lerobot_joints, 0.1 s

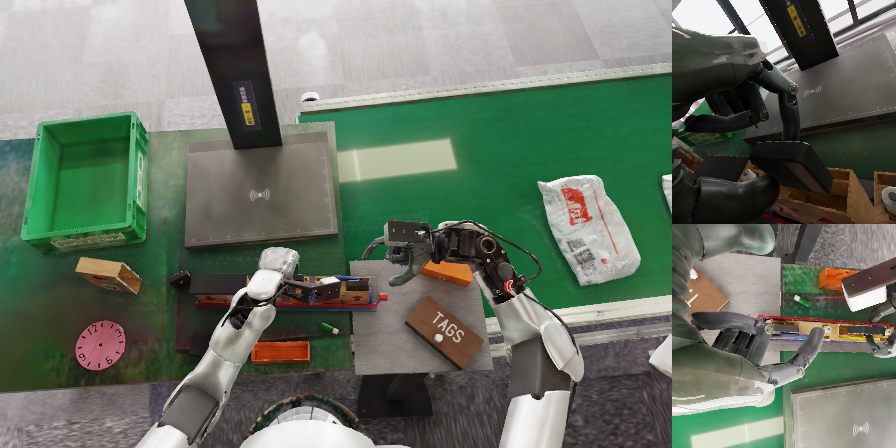R joints -71 -32 54 -70 -58 48 31, 429 -139 329, -69 58 -43, 71 64 -28, 71, tips 23 101 125, 22 184 122, 2 108 56, -15 114 66, -36 110 60. L joints -41 -8 -30 -83 -55 -54 33, 468 66 186, 1 -1 -100, -97 24 -1, 14, tips 21 -117 120, 23 -140 122, 2 -109 60, -15 -115 69, -37 -114 64. Camera 73 -34 1300, 43 -1 -90, -3 -100 -1
{"right_j1.pos": -71.3, "right_j2.pos": -31.7, "right_j3.pos": 54.1, "right_j4.pos": -70.0, "right_j5.pos": -58.2, "right_j6.pos": 48.3, "right_j7.pos": 31.2, "right_grip.pos": 78, "right_thumb_x.pos": 22.5, "right_thumb_y.pos": 101.1, "right_thumb_z.pos": 124.8, "right_index_x.pos": 21.9, "right_index_y.pos": 183.8, "right_index_z.pos": 121.9, "right_middle_x.pos": 1.8, "right_middle_y.pos": 107.6, "right_middle_z.pos": 56.2, "right_ring_x.pos": -14.9, "right_ring_y.pos": 114.3, "right_ring_z.pos": 65.6, "right_little_x.pos": -36.0, "right_little_y.pos": 109.9, "right_little_z.pos": 60.4, "left_j1.pos": -41.0, "left_j2.pos": -8.1, "left_j3.pos": -29.9, "left_j4.pos": -82.9, "left_j5.pos": -54.8, "left_j6.pos": -54.0, "left_j7.pos": 33.2, "left_grip.pos": 15, "left_thumb_x.pos": 20.8, "left_thumb_y.pos": -116.6, "left_thumb_z.pos": 119.7, "left_index_x.pos": 22.6, "left_index_y.pos": -139.6, "left_index_z.pos": 121.6, "left_middle_x.pos": 1.7, "left_middle_y.pos": -109.1, "left_middle_z.pos": 60.2, "left_ring_x.pos": -14.8, "left_ring_y.pos": -114.9, "left_ring_z.pos": 68.7, "left_little_x.pos": -36.9, "left_little_y.pos": -114.3, "left_little_z.pos": 64.4}

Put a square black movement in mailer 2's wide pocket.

{"right_j1.pos": -71.3, "right_j2.pos": -31.7, "right_j3.pos": 54.1, "right_j4.pos": -70.0, "right_j5.pos": -58.2, "right_j6.pos": 48.3, "right_j7.pos": 31.2, "right_grip.pos": 83, "right_thumb_x.pos": 22.5, "right_thumb_y.pos": 101.9, "right_thumb_z.pos": 124.4, "right_index_x.pos": 21.9, "right_index_y.pos": 183.0, "right_index_z.pos": 122.0, "right_middle_x.pos": 1.8, "right_middle_y.pos": 107.6, "right_middle_z.pos": 56.2, "right_ring_x.pos": -14.9, "right_ring_y.pos": 114.3, "right_ring_z.pos": 65.6, "right_little_x.pos": -36.0, "right_little_y.pos": 109.9, "right_little_z.pos": 60.4, "left_j1.pos": -40.2, "left_j2.pos": -8.3, "left_j3.pos": -29.8, "left_j4.pos": -81.1, "left_j5.pos": -56.8, "left_j6.pos": -52.4, "left_j7.pos": 31.1, "left_grip.pos": 0, "left_thumb_x.pos": 20.8, "left_thumb_y.pos": -115.9, "left_thumb_z.pos": 120.3, "left_index_x.pos": 22.6, "left_index_y.pos": -140.3, "left_index_z.pos": 121.9, "left_middle_x.pos": 1.7, "left_middle_y.pos": -109.1, "left_middle_z.pos": 60.1, "left_ring_x.pos": -14.8, "left_ring_y.pos": -114.9, "left_ring_z.pos": 68.7, "left_little_x.pos": -36.9, "left_little_y.pos": -114.3, "left_little_z.pos": 64.4}
